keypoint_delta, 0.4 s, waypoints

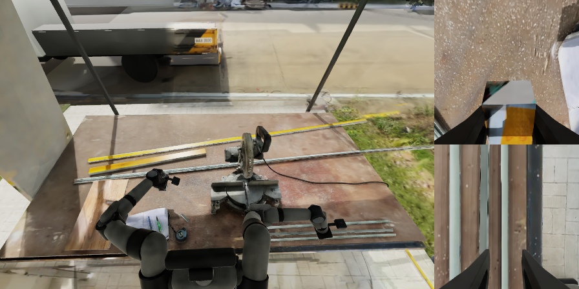R 562 1076 345, 48 88 1, 3 0 -100, 26. L -347 1042 608, -9 100 1, -10 0 -100, 34. Camera 1187, -1 73 68, 100 1 0

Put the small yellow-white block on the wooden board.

R500500500500500505500500496 L364490436520500500481500483
